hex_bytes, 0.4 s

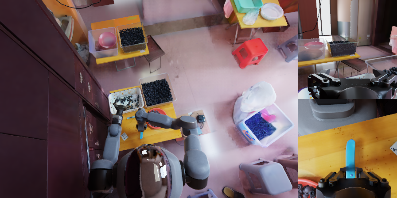R -72 1410 218, -3 98 -21, -100 -3 4, 22. L -222 1231 468, 14 23 96, 99 0 -14, 103. Camera 1459, 0 94 35, 100 1 0

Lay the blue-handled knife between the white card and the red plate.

7BE8238BB8217F2751FFF800800800800800800000
